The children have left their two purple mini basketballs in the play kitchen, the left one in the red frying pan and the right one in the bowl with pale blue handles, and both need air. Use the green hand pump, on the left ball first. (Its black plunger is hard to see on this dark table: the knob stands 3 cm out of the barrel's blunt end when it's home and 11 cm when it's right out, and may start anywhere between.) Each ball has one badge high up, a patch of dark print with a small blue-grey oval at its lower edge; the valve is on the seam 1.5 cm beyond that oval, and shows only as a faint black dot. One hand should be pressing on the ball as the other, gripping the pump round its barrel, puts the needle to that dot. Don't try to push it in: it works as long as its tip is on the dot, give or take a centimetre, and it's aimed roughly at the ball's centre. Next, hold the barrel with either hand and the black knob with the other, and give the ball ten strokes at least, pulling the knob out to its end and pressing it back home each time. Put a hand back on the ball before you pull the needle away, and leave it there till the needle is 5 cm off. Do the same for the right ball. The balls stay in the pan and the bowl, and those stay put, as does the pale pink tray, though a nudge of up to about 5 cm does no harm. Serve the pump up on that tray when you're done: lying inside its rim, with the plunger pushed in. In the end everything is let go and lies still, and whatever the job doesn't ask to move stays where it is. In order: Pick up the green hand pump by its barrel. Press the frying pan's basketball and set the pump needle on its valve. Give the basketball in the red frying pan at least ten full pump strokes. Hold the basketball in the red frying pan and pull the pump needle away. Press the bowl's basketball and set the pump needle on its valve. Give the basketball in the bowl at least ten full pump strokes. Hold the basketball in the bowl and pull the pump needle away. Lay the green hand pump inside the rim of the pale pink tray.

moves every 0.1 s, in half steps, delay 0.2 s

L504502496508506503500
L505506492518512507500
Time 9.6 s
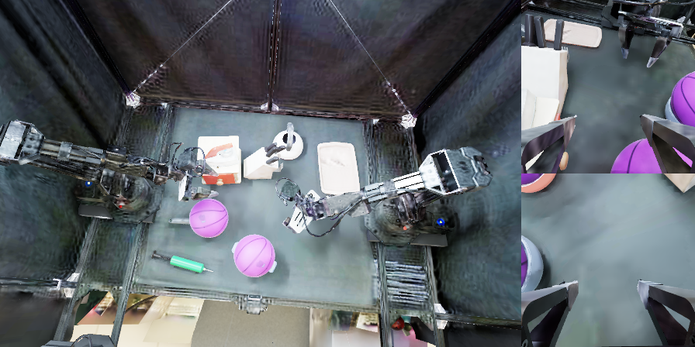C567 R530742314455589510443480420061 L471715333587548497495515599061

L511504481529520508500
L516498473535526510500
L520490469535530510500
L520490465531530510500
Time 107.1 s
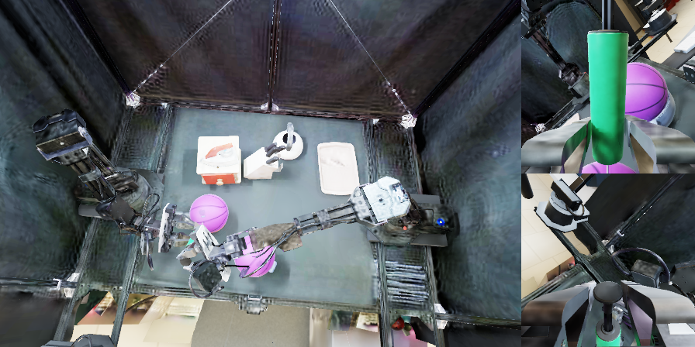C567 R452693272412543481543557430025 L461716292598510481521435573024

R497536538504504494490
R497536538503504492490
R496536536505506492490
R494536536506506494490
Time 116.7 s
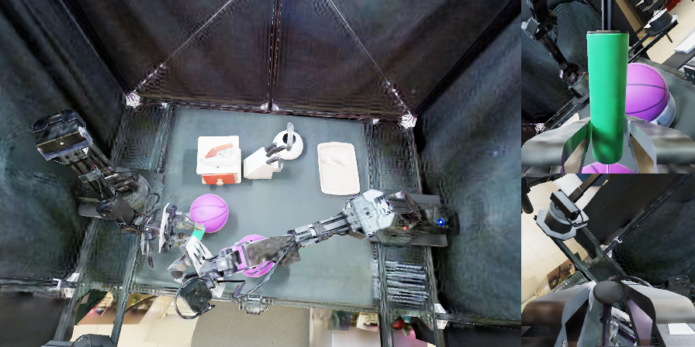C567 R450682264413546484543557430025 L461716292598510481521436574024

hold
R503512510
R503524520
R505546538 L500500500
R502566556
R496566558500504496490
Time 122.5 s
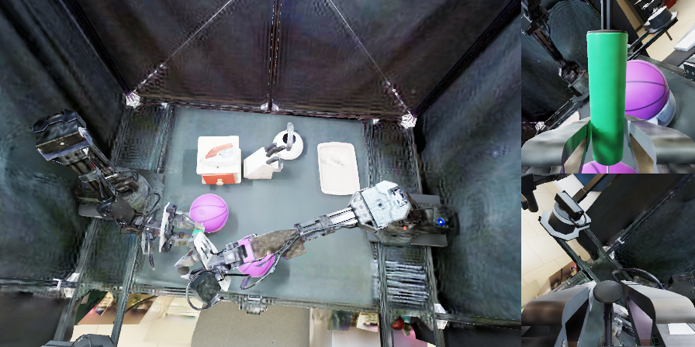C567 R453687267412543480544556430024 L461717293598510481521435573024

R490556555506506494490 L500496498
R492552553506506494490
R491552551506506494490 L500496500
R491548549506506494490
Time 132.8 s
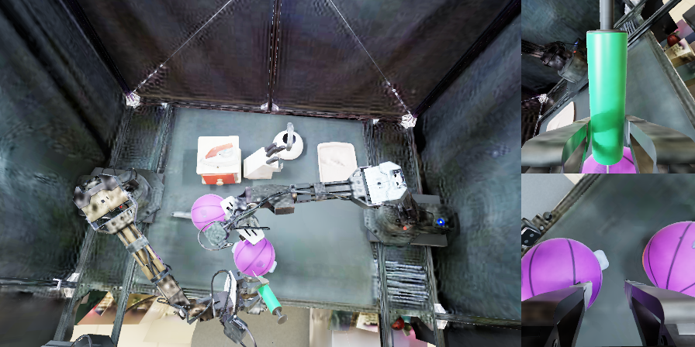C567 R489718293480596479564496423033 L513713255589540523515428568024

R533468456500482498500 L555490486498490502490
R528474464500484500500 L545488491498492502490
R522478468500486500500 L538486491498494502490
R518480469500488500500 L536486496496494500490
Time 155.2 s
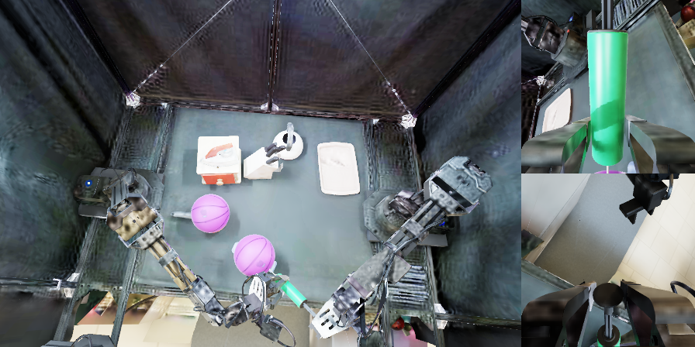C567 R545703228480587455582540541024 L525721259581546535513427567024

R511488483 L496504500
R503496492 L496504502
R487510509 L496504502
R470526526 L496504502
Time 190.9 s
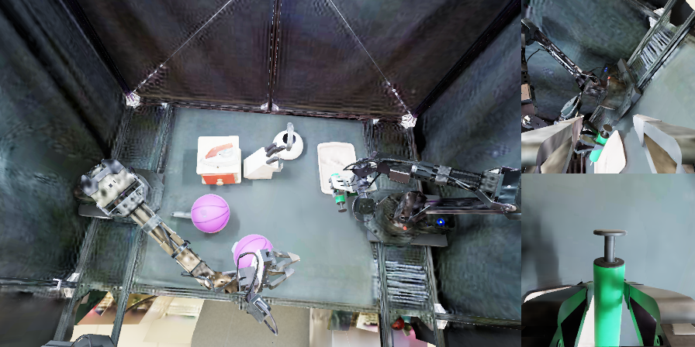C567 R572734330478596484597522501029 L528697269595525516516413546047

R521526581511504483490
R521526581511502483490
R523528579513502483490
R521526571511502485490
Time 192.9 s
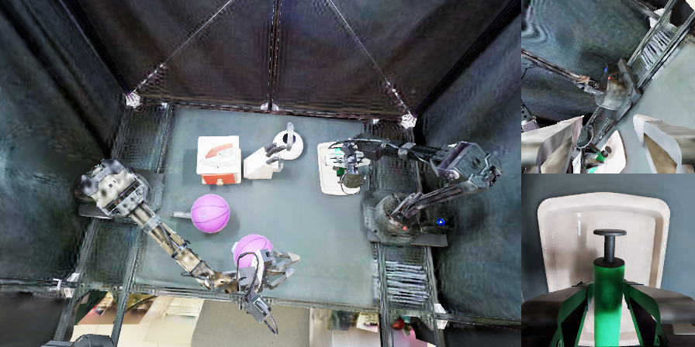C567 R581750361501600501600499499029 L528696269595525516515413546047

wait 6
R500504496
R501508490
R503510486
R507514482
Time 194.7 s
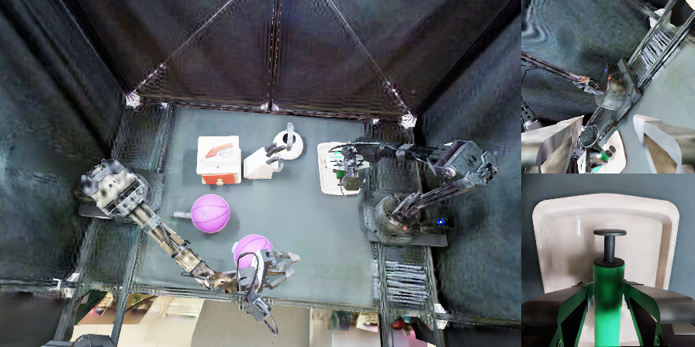C567 R581754361501600502600499499029 L528696269596525516515413546047

R503518488
R503518486
R503518486
R503518486
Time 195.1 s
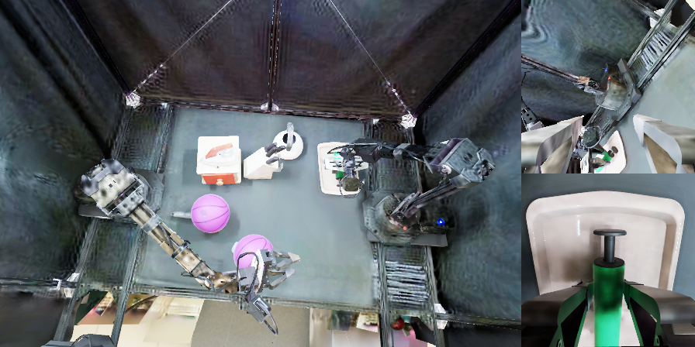C567 R581757361501600502600499499029 L528696269596525516515413546047

R505518486
R503516486
R500500500500500500490
R500500500
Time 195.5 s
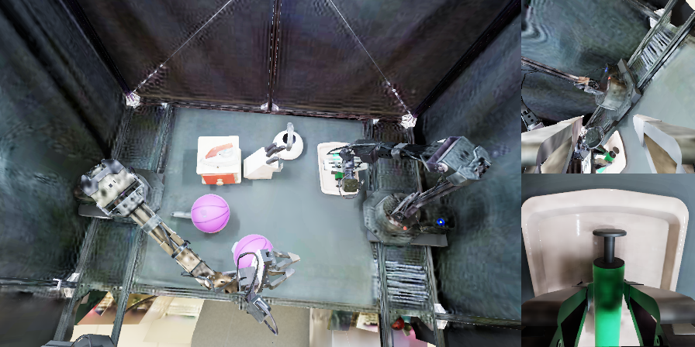C567 R581758361500600502600500499029 L528696269596525516515413546047

R504500498
R502498496
R502498496
R502500496500500500519
R502500498500500500519
R502500498500500500516
hold
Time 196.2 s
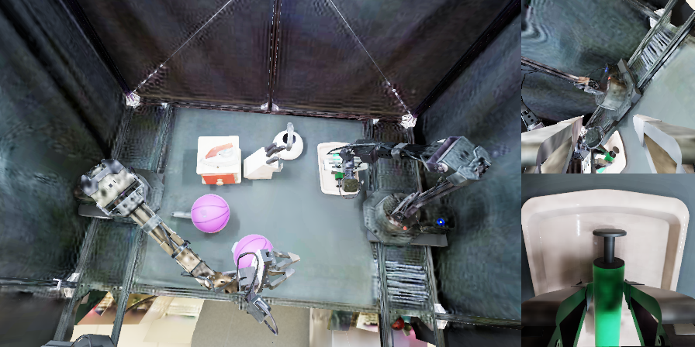C567 R581758361501600502600499499044 L528696269596525516515413546047

hold
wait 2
R502478496
R502456496
R509424489
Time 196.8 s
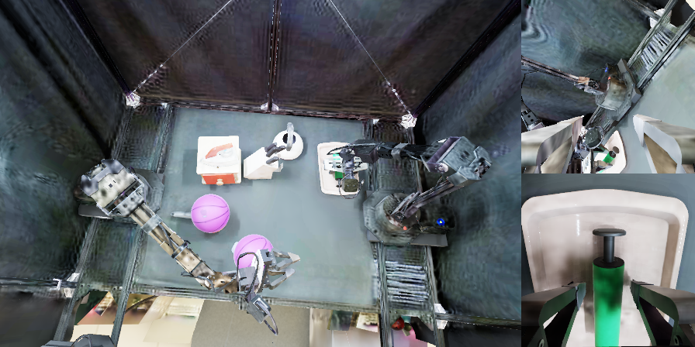C567 R581757361500600502600500499046 L528696269596525516515413546047

R513400485
R522392474
R534396464
R534420466
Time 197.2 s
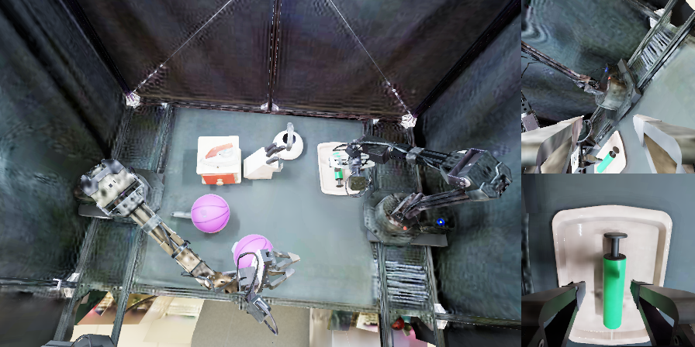C567 R584742357501600501600499499046 L528696269596525516515413546047

R530442468
R515468483
R506486494
hold
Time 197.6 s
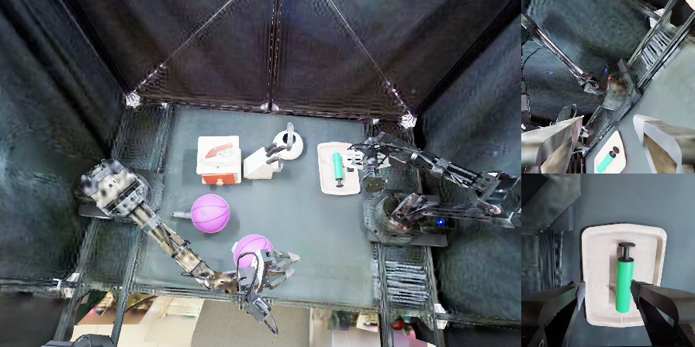C567 R590732352500600502600500499046 L528696269596525516515413546047

hold
hold
hold
hold
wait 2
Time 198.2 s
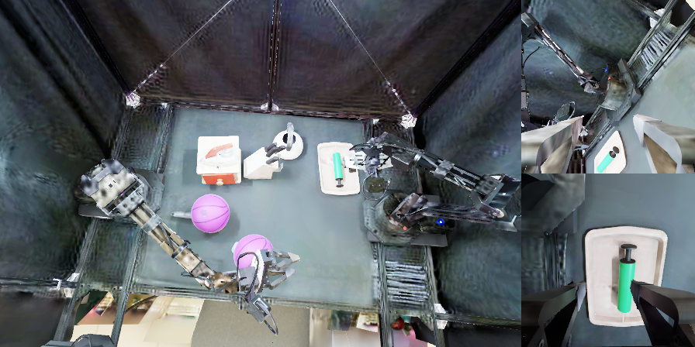C567 R590731351501600502600499499046 L528696269596525516515413546047

hold
hold
hold
hold
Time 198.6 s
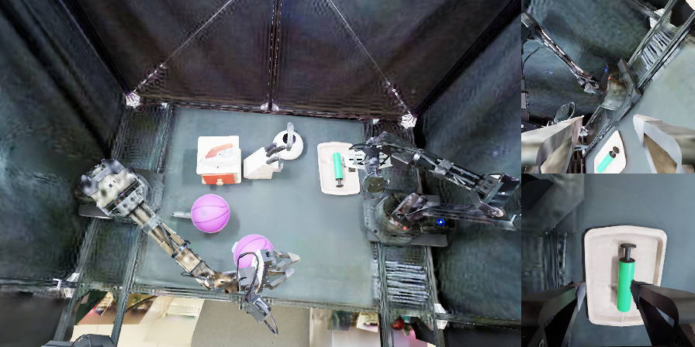C567 R590730351501600502600499499046 L528696269596525516515413546047

hold
hold
hold
hold
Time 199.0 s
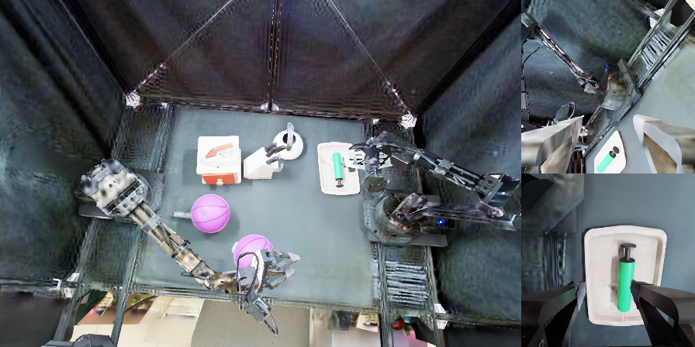C567 R590730351501600502600499499046 L528696269596525516515413546047

hold
hold
hold
hold
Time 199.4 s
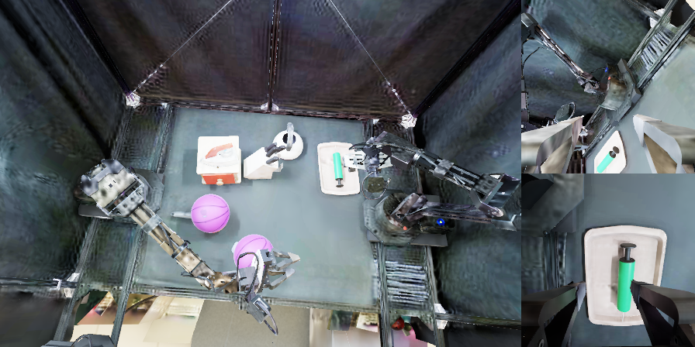C567 R590730351501600502600499499046 L528696269596525516515413546047

hold
hold
hold
hold
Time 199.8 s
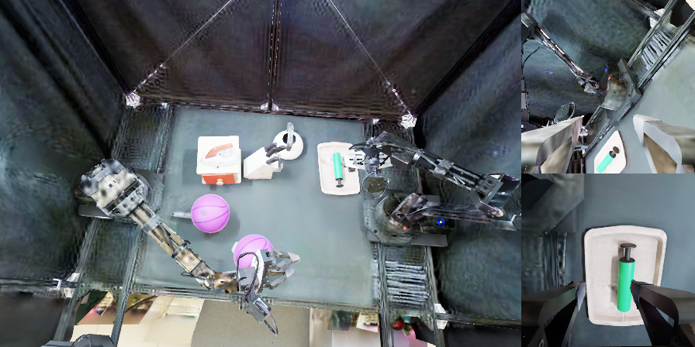C567 R590730351501600502600499499046 L528696269596525516515413546047

done
